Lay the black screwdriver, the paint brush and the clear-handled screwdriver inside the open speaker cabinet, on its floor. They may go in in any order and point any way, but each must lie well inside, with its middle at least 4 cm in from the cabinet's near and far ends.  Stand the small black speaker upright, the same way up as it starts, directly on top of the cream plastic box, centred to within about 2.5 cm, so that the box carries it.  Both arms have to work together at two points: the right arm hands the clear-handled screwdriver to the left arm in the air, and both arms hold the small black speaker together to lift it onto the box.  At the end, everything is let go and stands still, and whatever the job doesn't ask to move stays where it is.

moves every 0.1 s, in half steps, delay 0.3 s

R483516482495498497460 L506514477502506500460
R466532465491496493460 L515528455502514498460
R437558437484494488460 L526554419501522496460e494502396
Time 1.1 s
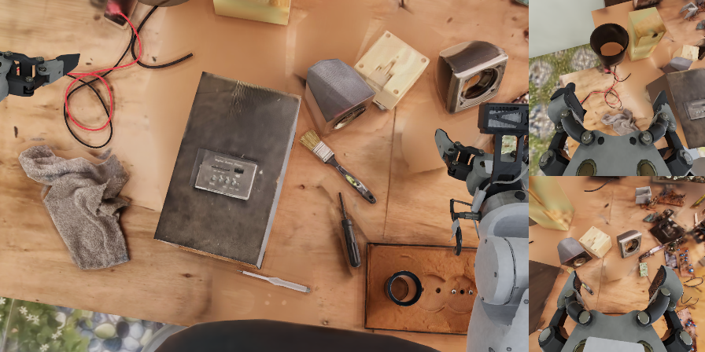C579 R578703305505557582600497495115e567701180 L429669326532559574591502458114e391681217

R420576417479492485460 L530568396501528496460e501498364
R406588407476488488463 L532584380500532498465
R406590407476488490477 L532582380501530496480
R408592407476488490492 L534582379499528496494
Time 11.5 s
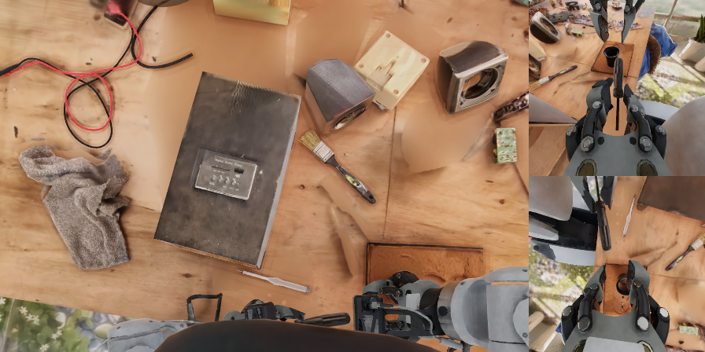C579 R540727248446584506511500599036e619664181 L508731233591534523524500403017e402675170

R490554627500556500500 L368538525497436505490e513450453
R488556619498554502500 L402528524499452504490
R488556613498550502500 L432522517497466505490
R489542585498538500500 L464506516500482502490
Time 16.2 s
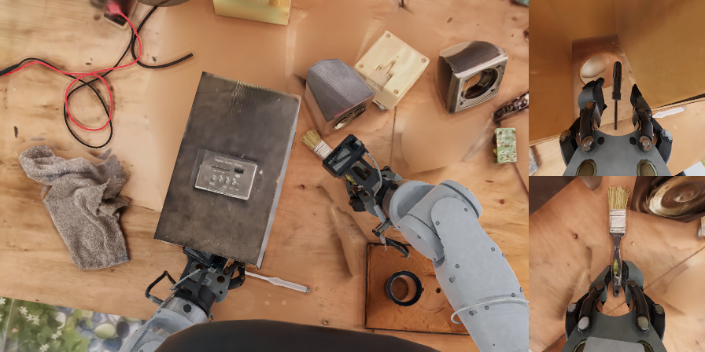C579 R539759296464586537572501569017e594691200 L489746272544541580588500452043e423681164

R542450394499454492490
R541462378497446492490
R524466385497442494490 L490494477506504497500
R504464398500438498490 L483492454511508494500
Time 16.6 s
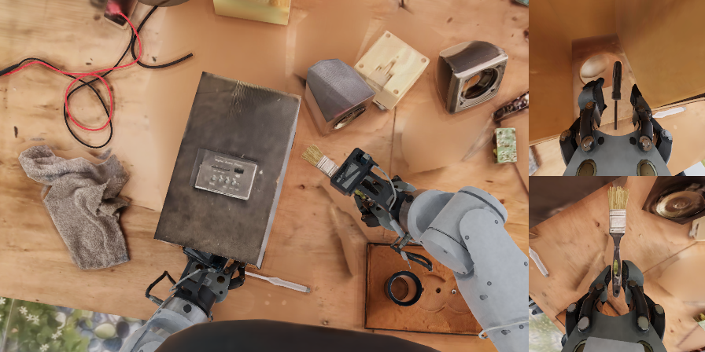C579 R542746283457586528555500583017e603684195 L489746272544541580588500452043e422680164

R480464414500438500490 L471488418504520497500
R470464424500438502490 L468476398500528500500
R458460438503440504490 L511450403500544502500
R455462444501442504490e541418583 L559436410498560502500
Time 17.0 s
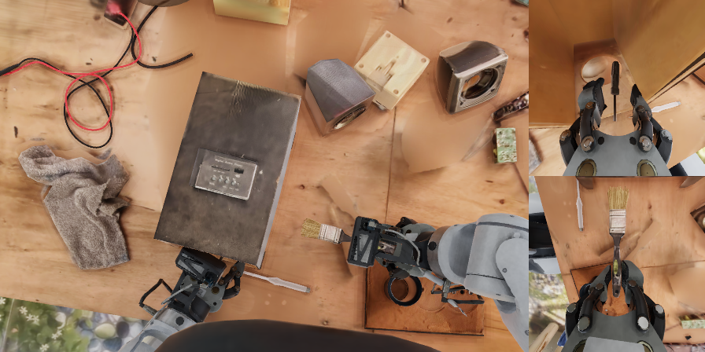C579 R542739261451587506513501599017e614673192 L487743263551535578584499445043e416676162

R471470460502454502490e538412585 L585428426500564500500
R490478475502466498490e525424569 L592436431500564500500
R501490492502484498490 L595462461504548497500
R502496502 L595488487504532497500e518560552
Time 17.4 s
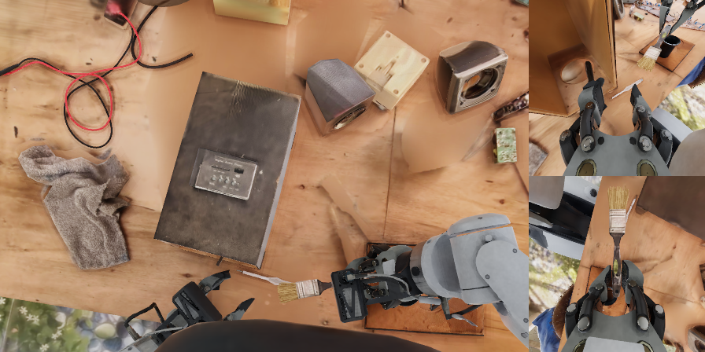C579 R532731248449585484472501596017e618664201 L498731242580536548552499414043e403671164

L576510504502516498500e533556539
Re504480512 L557514515
Re504482512 L528514508
R504500501 L510504500
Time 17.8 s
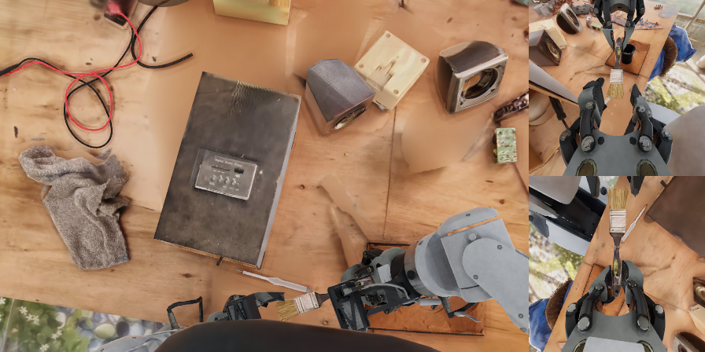C579 R532730248450585483467500595017e620658206 L513728240588535532534500406043e402676170

hold
hold
hold
L502500498500500500460
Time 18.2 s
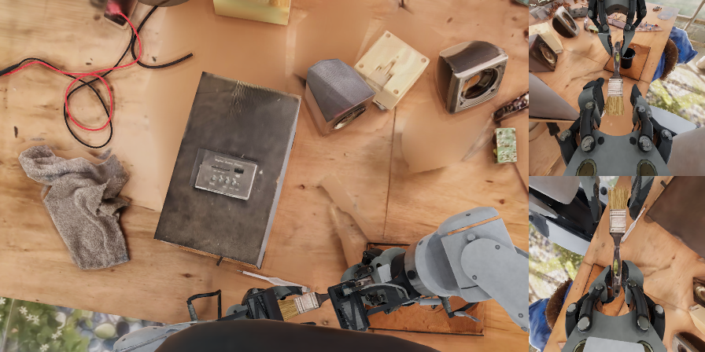C579 R532730248450585483467500595017e621656208 L516730241588534532534500406043e405680173

L500500498500500500460
L500498498498500500470
L501498496498502500482
L501498496498502500482
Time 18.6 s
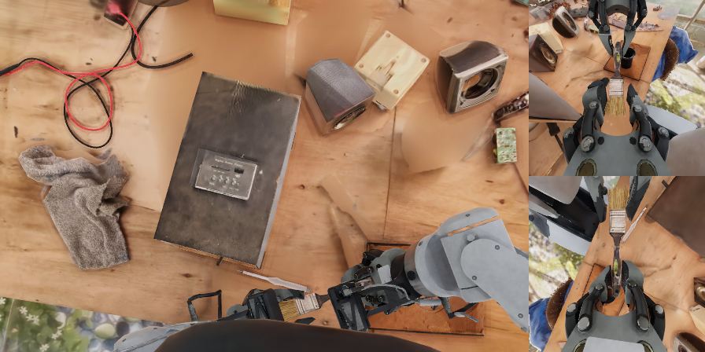C579 R532730247451585482467501594017e621656208 L516730241588535533534501406018e405680173

L501500496500500498482
L503500495
L503500493
L503500493
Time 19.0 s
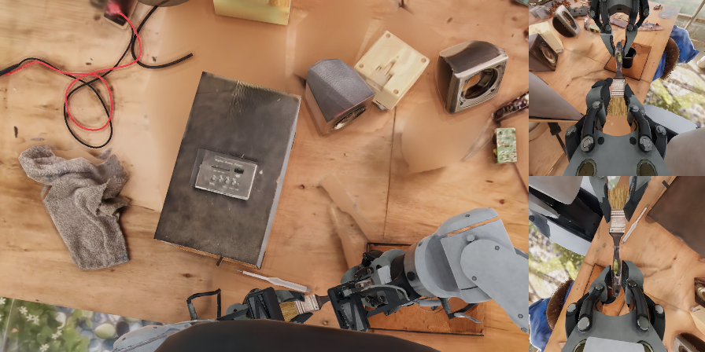C579 R532730247450585482467500594017e621656208 L516730241588535532534501406018e405680173

L501500494
L501500494
L503500493
L503500493
L503500493
L501500494
L501500494
L501500494
L501500494
L501500494
R500500500500500500517 L501500494
R500500500500500500517 L501500494
R500500498500500500514 L501500494
R501502496
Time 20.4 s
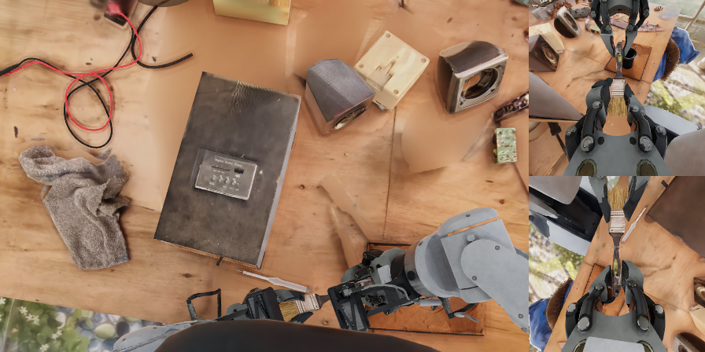C579 R532730248450585483468500595019e621656207 L516730241588534533535501406018e405680172

R501502496
R501502496
R501502496
R510488498 L479500495
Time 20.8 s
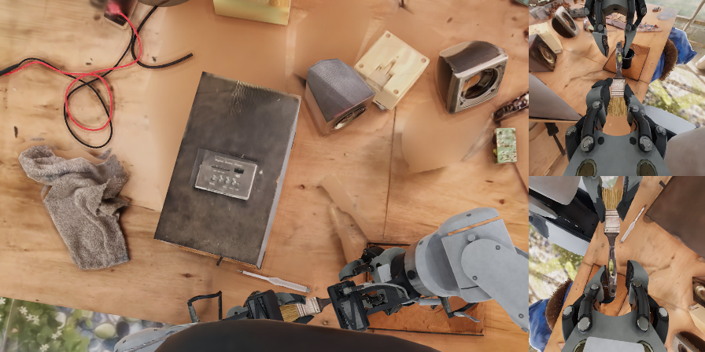C579 R532730248450585483468500595033e621655207 L516730240589534532534500406018e403678171

R516476501 L458502488
R513470508500508498500 L422508478498490502490
R507472509500518498500 L398510470499484504490
R478510501502532500500e505490493 L386520455499478504490
R477522496500522500500e502498500 L429514475498484502490
R491512481 L475512486
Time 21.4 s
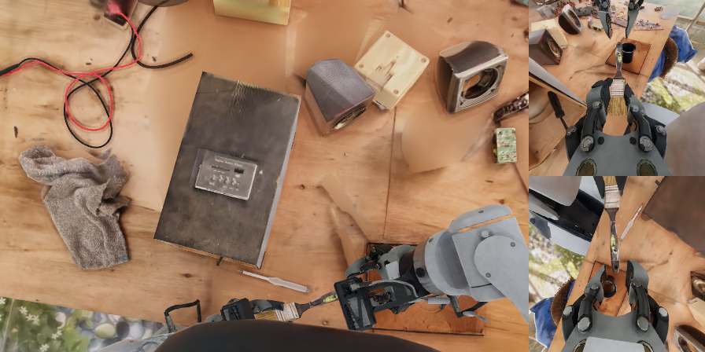C579 R534725250450585486475500597033e622653206 L503731236586534537539500408018e398672169

hold
hold
R497500496
R497500496
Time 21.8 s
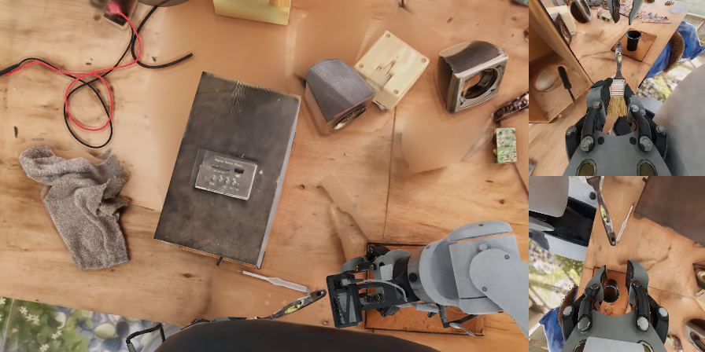C579 R531728250449585492484500599033e623652205 L494732232583535542546500411018e392663165

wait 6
L480502499
L457504499
R489512498500508500500 L422510494501498504490
R479524497500516500500 L397514492499494504490
R460546488500528500500 L389526487499476504490
R447562488500538500500 L390532483499460504490
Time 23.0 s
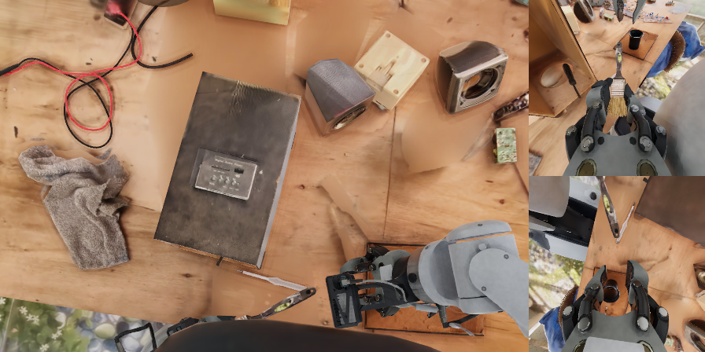C579 R530728250448585493487500599033e622653206 L486732233583535544546500411018e390659165

R442568477496536503500 L419534472494454503490
R442568479496536503500 L446530476494454503490
R457552483496528501500 L471520482496464501490
R469536483496516501500 L483514484498476500490
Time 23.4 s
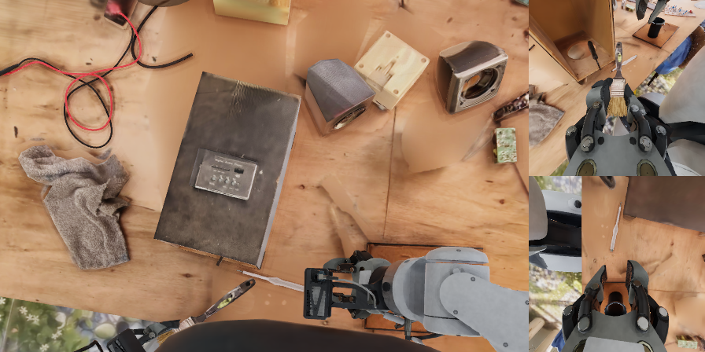C579 R522739250449585508513498599033e619660206 L465737231569537562567501425018e389651160

R485518494500508500500 L495508493500488500490
R495508495 L501504494
Le493500505
Le493500505
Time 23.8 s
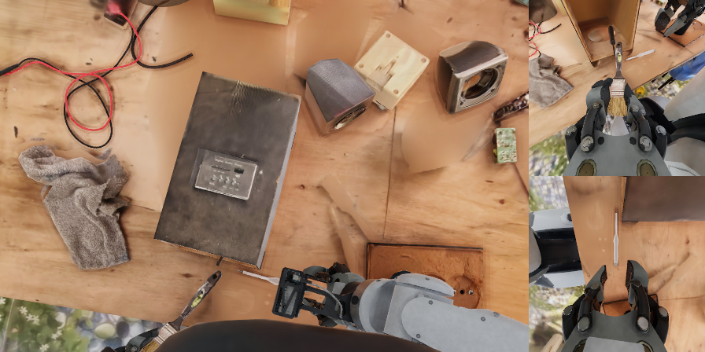C579 R515747248450585514527500596033e616666207 L460740228556538574579501439018e396649154

hold
hold
hold
R494520501 L514502524500498500490
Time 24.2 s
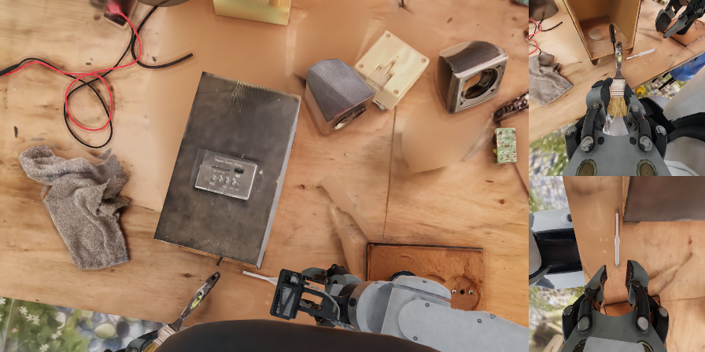C579 R515747248450585514527500596033e615668207 L461740228556538574580501440018e396650154

R486540502 L528502548502494500490
R484552499 L551498589506490497490
R484554499 L564502613505488495490
R486546500 L571500627507486495490
R488538502 L570502623505484495490
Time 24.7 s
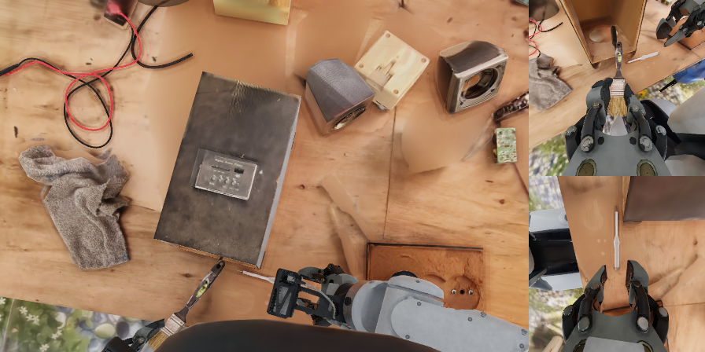C579 R514753248450585515527499596033e613670208 L465742237553539576582501443018e400656155

R492520501 L560508608504484497490
R498506498 L551510595502486500490
L534510572496488503490
L519504556492488503490
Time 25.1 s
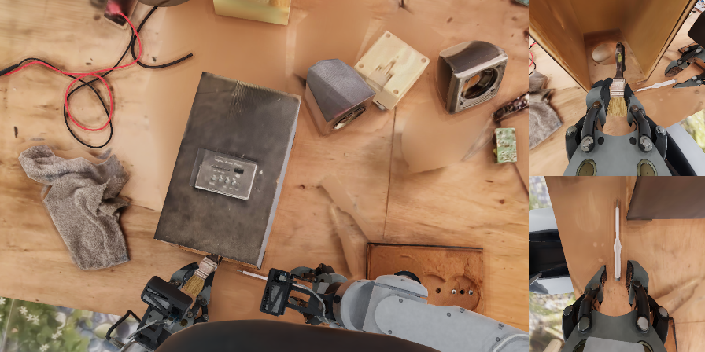C579 R511761248450585514527500596033e610674210 L480744263544536583588501453018e412673160

L509500529496492501490
L506494511
hold
hold
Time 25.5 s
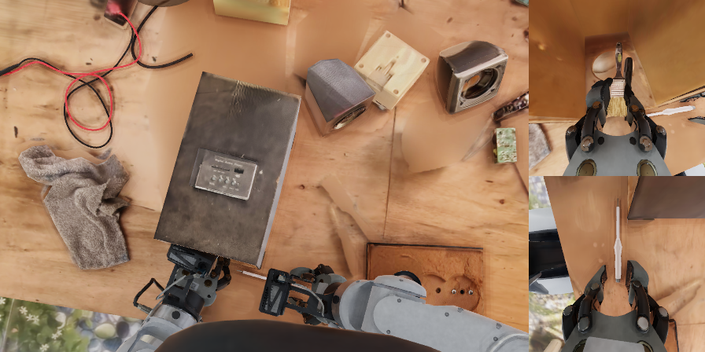C579 R511761248450585514527500596033e609674210 L483745272538539584591500459018e419680164

hold
R500500500500500500466 L502500500500500500518
R500500500500500500466 L500500500500500500518
R500500500500500500480 L500500500500500500515
R500500500500500500491
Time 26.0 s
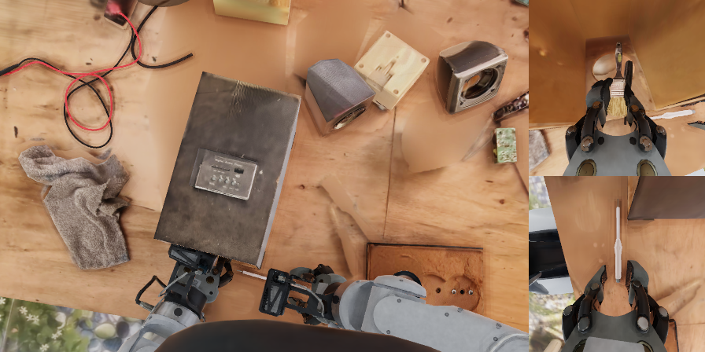C579 R511761248450585514527500596014e609674210 L483745272538539584591500459026e420680164

R500500500500500500491
R500500500500500500491
hold
R502472500 L499496478504506499500
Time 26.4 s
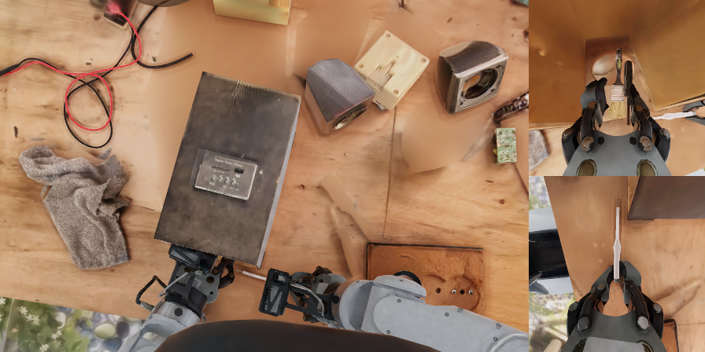C579 R511761248450585514527500596009e610674210 L483745272538539584591500459035e419680164

R504442497500496500491 L499490454508514497500
R532416485503476506491 L495476418504524497500
R561406466503456508491 L492458398500530500500
R591410471503448504491 L516454408500544500500
R594412481504444501491 L541458429502558500500
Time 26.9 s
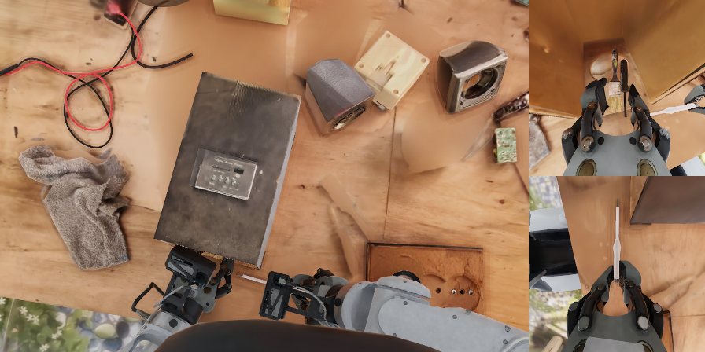C579 R514748243446584507513501599009e615666207 L483740261549534580586500448035e411674163

R568430518505466493491 L550458446504560497500
R537446543504488489491 L555460449504560497500
R509468531503494495491 L559464452504560497500
R501488516 L562466454504560497500
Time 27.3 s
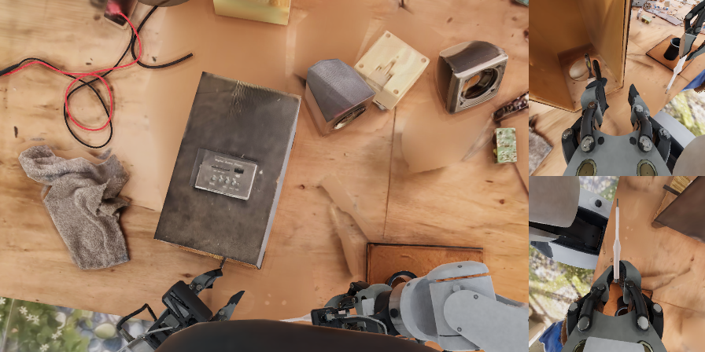C579 R529733240448584489482501598009e622654203 L491732246577533555558500419035e397669167

L571484473504544497500
L580502491504530497500
L569514499500516498500e534552537
L550518510e532538525
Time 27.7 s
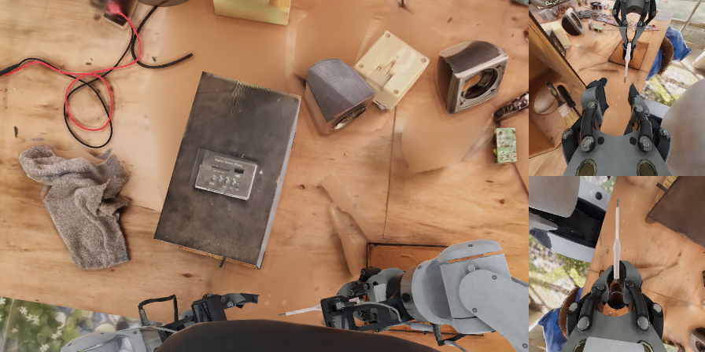C579 R530731243449585489480500598009e623652204 L503727238592531526527500404035e392672176

L525512506
L509504503
hold
hold
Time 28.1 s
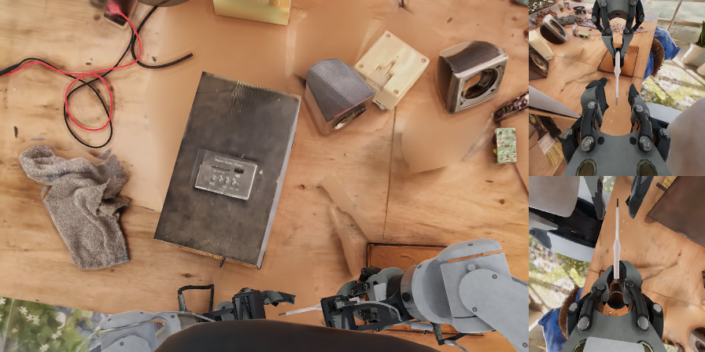C579 R530730243449585489480500598009e623652204 L513730239593530519520500402035e397680182

hold
L500500498500500500465
L500500498500500500465
L500500498500500500478
L500500498500500500491
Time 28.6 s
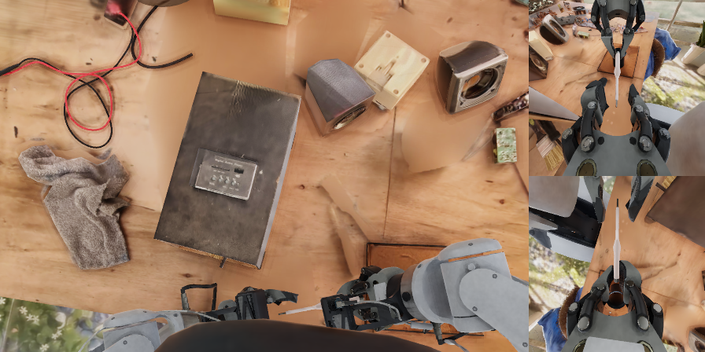C579 R530730243449585490480500598009e623652204 L513730239593530519520500402022e398681182

L500500498500500500491
L500500498500502500491
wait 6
R500500500500500500540
R500500500500500500540
R500500498500500500540
R500500498500500500540
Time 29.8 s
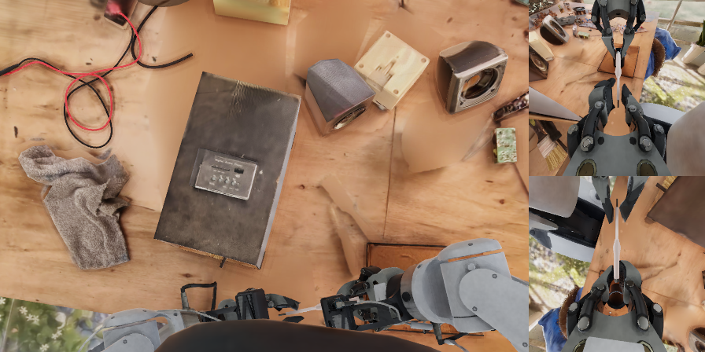C579 R529730243449585490480500598017e623652204 L513730238594530519519500402010e397681182

R500500498500500500540
R499500496500500500540
R499500496500500500526
R499500496498498500512
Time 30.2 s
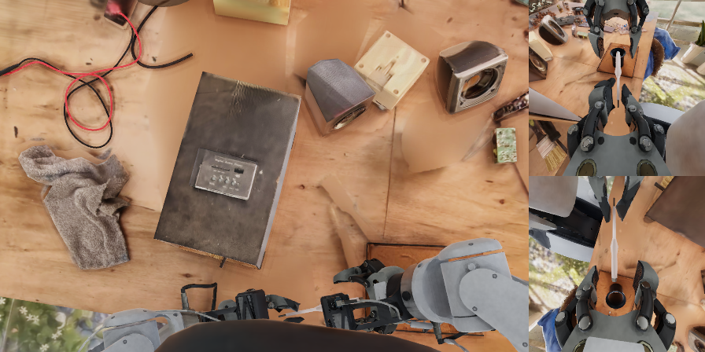C579 R530730243449585490481500598080e623652204 L513730239594530519520500402010e397681182

hold
hold
hold
hold
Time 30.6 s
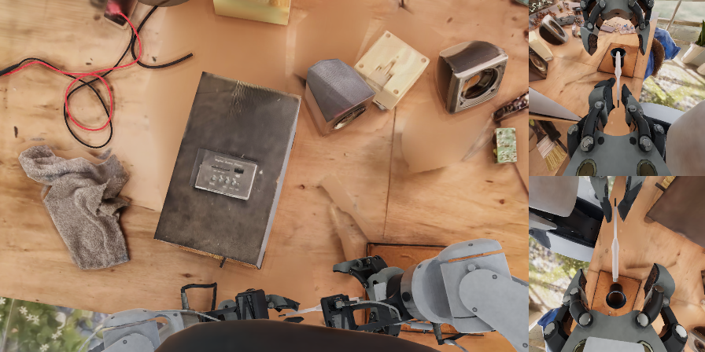C579 R530730243449585490480500598105e623652204 L513730239594530519520500402010e397680182

R513480506500502500500 L473500494500496500491
R524460512 L444502489500494500491
R526458565502514498500 L400514479499480504491
R521466608503524495500 L369520476499466506491
R509482636505530495500 L361532467493452509491
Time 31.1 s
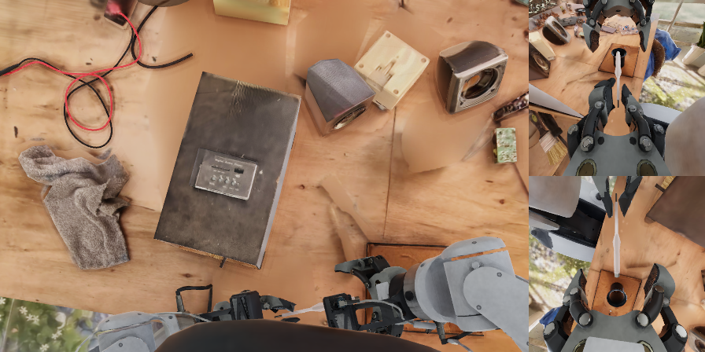C579 R532727244448585489480501598105e623651205 L508730238593529521522500402010e394675179

R496496640504532497500 L362538475494442511491
R494504639502530498500 L378538485491438507491
R494506639502530498500 L390538497491438506491
R494508641502530498500 L422528506495454505491
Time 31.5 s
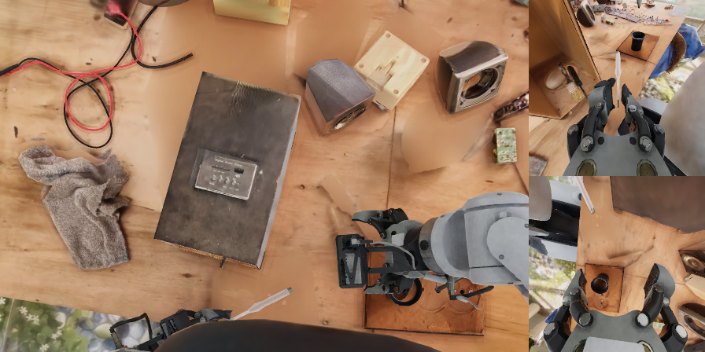C579 R534723268450587501502500600105e620651213 L481734235579533552554502416010e388660169

R494510639501528496500 L446520506497468505491
R494512639501528496500 L473508506498484500491
R492512639500530498500e428528568 L492504499e498500502
R485514636500532498500e416530568
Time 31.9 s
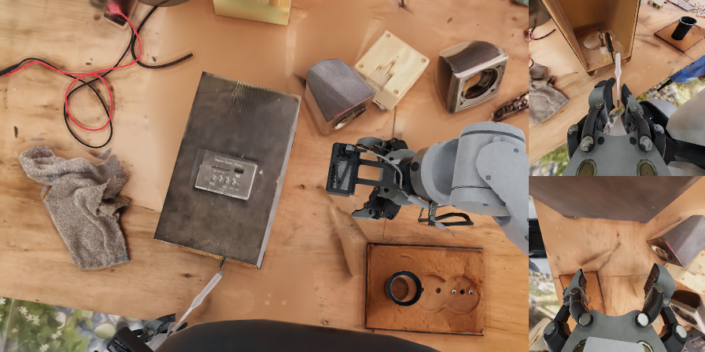C579 R535725300454588513526499597105e609655229 L464740236555538575581501441010e392653159

R472520632500534498500
R452526617497536496500
R436526605497538496500
R434522569500528498500
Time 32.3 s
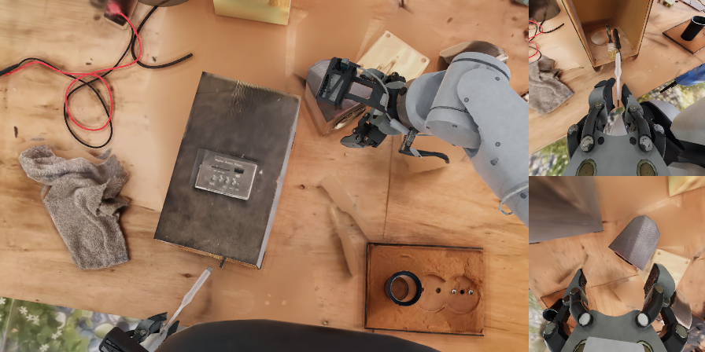C579 R533729328461589523549498587105e593659243 L463740236554538575581500442010e393653158

R443516539500518500500
R470508515500508500500
R488504502
hold
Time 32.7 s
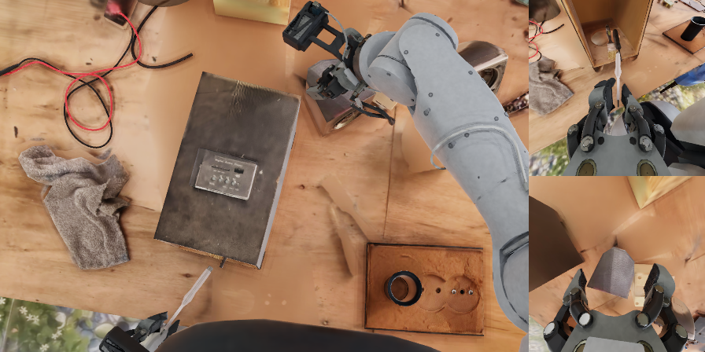C579 R522733341468590529564498576105e578660251 L463740236554538575581500441010e393653158

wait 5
R498516502 L512504526506492497491
R497532505 L525506553509486494491
R498540500 L541508591515482492491
R498540498 L548512614517480491491
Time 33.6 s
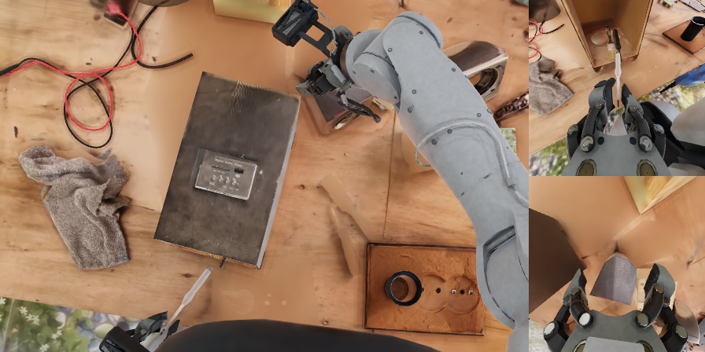C579 R522734342468590530565498576105e574661252 L464740238553537576582500443010e396657158

R498536498 L546512610509480494491
R498532498 L537514593500482498491
R498518498 L527512567496482501491
R498506498 L520510548496480503491
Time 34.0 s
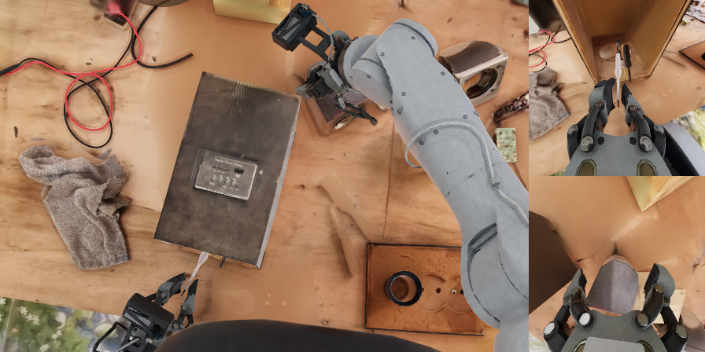C579 R522742342468590530565498576105e570662252 L472743257543528586589501455010e406670160

L512506522496488501491
L507500507
hold
hold
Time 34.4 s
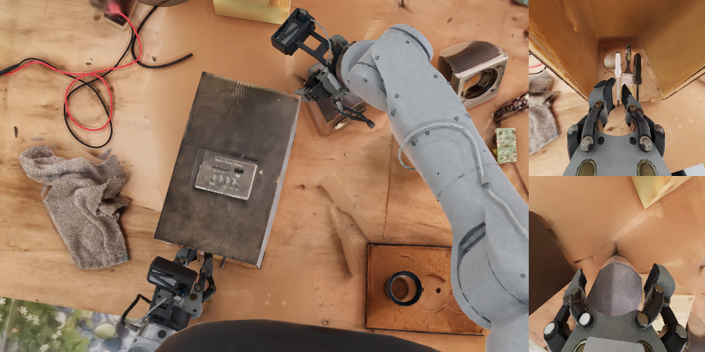C579 R521744342468590530565498576105e568663252 L476746267533531589594500466010e415677163

hold
R500500500498502500460 L500498500500500500514
R500500500500502500460 L500498500500500500512
R498500498500500500460 L500500500500500500509
R497502496500498500460
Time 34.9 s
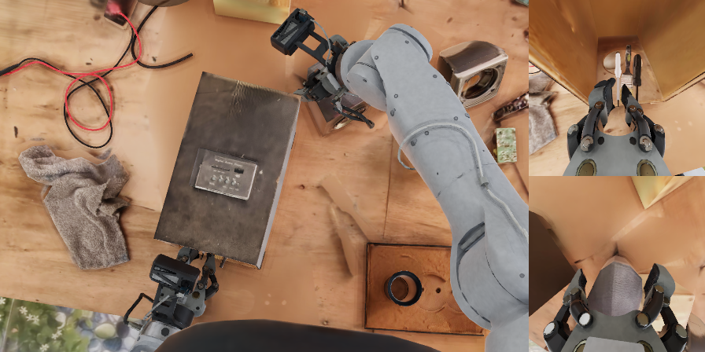C579 R522744342468590530565498576093e568663252 L476746268533531589594500466012e416678163

R500502498500500500460
R500502498498500500460
R497488494 L498494488502508500500
R495474493 L499488480506516499500
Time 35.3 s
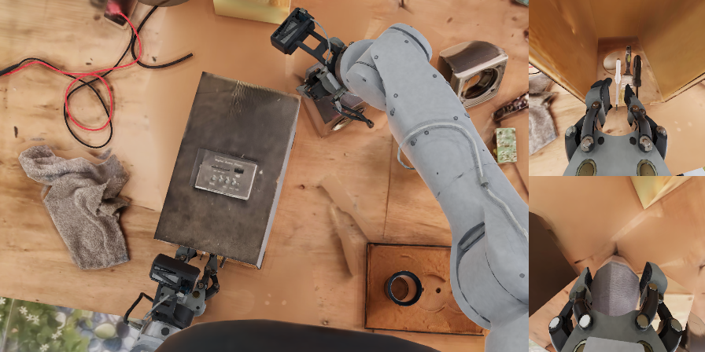C579 R521744342468590530565498576086e568663252 L476745268533531589594500466020e415678163

R491464495 L494476450504520499500
R493462497 L490464427500522500500
R498474500 L498460411493528505500
R501488504 L506458412487532510500
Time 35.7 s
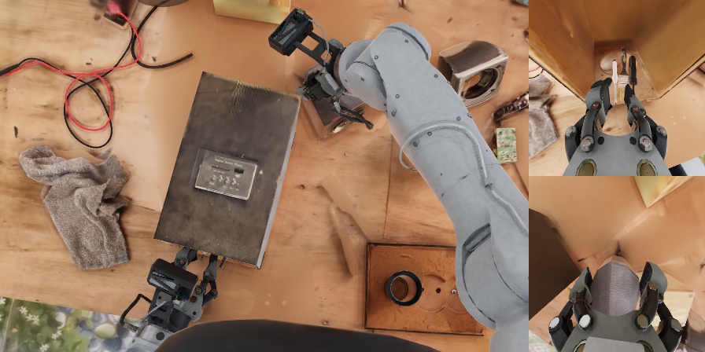C579 R520741340469591529565499576086e570662252 L477742263541528587590500457020e409673162

R501494504 L508466434489526508500
R500496502 L505476455491520506500
R500496502 L501488478494510503500
R498496502 L499494494
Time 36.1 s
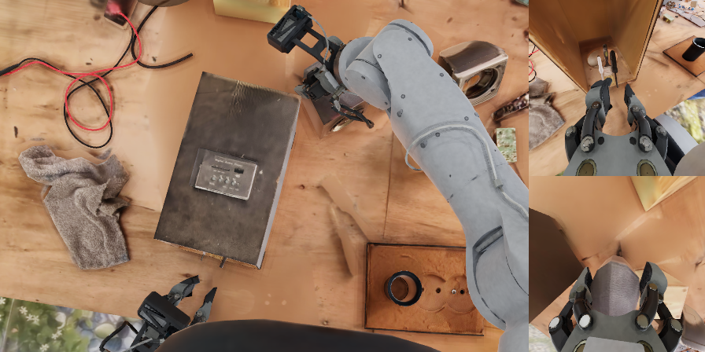C579 R520738340468590529565499576086e572662251 L478734246557537574579500439020e398662160

R498496502
R498496502
R498496502
R498496502
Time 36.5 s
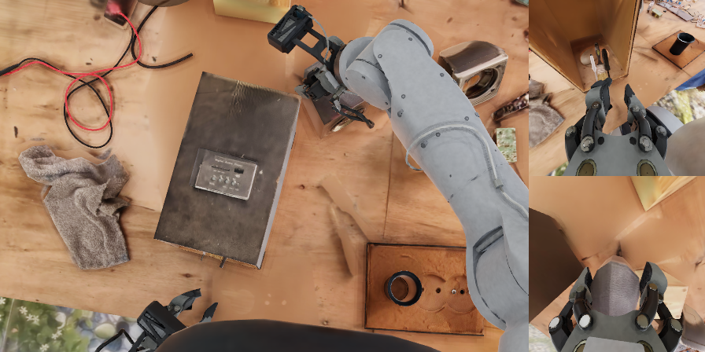C579 R520738340468590529565499576086e572662251 L478733244559538571577500436020e394659160

R498496502
R498496502
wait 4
R515498479500506500490 L515498496500510502500
R528496459500512500490 L529494491499520504500
R554502443500518500490 L555484487497534509500
R569504438500522500490 L574480480498544511500
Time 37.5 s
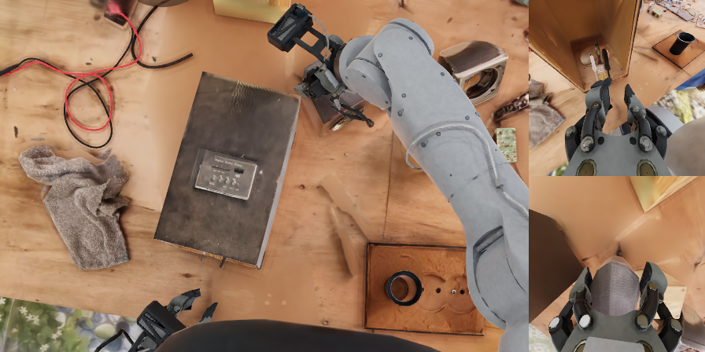C579 R520737340469590530567498574086e576662250 L479733243560539570575500434020e393659161

R582504441500522500490 L588474482498550511500
R586504444498524500490 L596476483498552512500
R593504447498526500490 L610474491502550514500
R593504449500526498490e562512431 L618476493502550514500
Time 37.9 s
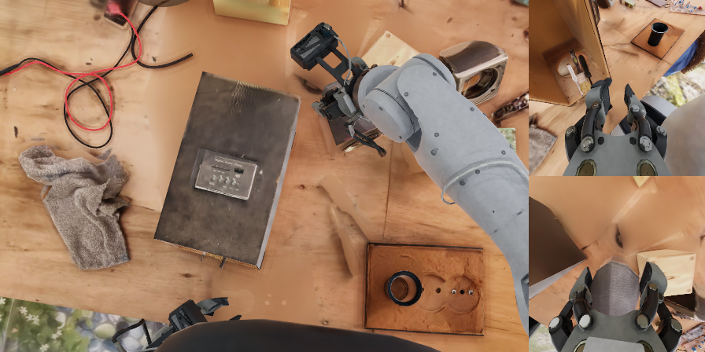C579 R532736329473590535577498564086e591665241 L492732238575548546552502415020e391664168

R593504451500526498490e556510428 L626474504502544512500
R591506449498524500490 L627478512504536512500
R593508451498524500490 L629486522499522508500
R594508453500526500490 L628494530497508505500
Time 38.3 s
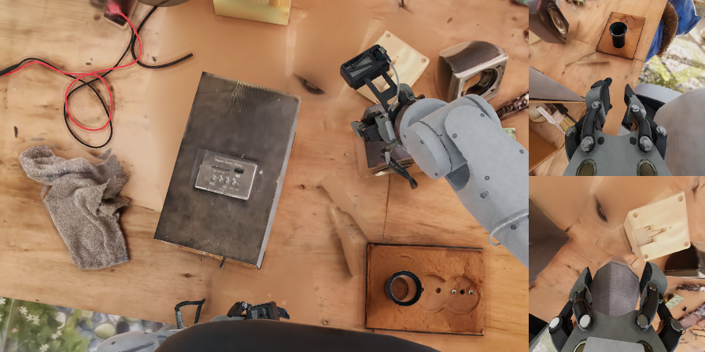C579 R552736318481590540589498546086e606666226 L517729235579559514514505401020e404682181

R556506469500514498490e526496459 L578496522e565534551
R522506486e508500485 L529494506e503512544
Re499502496 Le481504535
R507516495500502500490 L537512529493484495500
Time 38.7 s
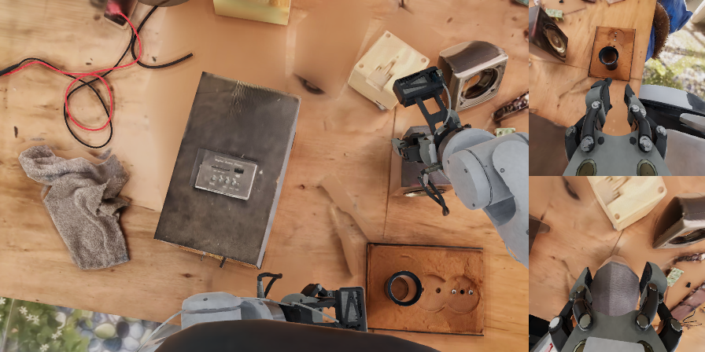C579 R566737311487590541594498534086e612665218 L536728239578562508508503400020e420694191

R507516495e501504494 L537512529493484495500e528510514
R507510493e501502496 L518504509497496496500e503506522
R504504497e502500498 Le486502528
R509516494500502500490 L535512531493482495500
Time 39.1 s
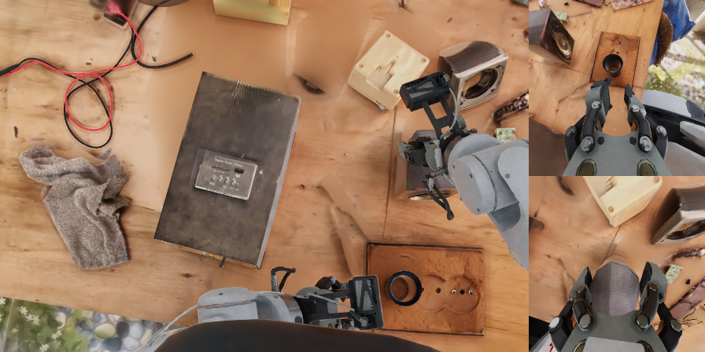C579 R567739311487590542594498533086e613665216 L541729242579561512515500401020e422696196

R509516494e501502496 L537510531493482495500e533508515
R509514493e501502496 L518502509e506504525
R504514497 L520510527495480493500
R504512497e498504500 L519510527495480493500e513502504
